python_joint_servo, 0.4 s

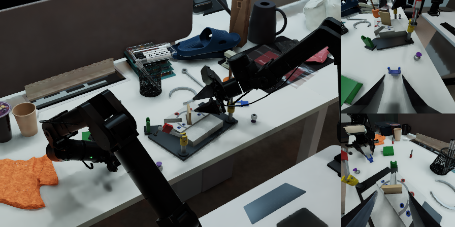R joints 26 103 54 19 -29 -18, 396 -20 99, 46 77 -45, 86 -51 0, 62. L joints 15 134 98 -82 55 126, 378 260 38, -5 -87 -50, -100 6 0, 35. Camera -506 682 918, 67 -44 -60, -56 -83 0
right.servo_j([0.449, 1.803, 0.940, 0.339, -0.514, -0.310])
right.gripper.move(0.062)
left.servo_j([0.270, 2.347, 1.711, -1.431, 0.954, 2.200])
left.gripper.move(0.035)

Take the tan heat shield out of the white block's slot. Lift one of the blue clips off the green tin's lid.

right.servo_j([0.495, 1.878, 0.998, 0.318, -0.444, -0.305])
left.servo_j([0.240, 2.366, 1.636, -1.300, 0.968, 2.154])
left.gripper.move(0.034)
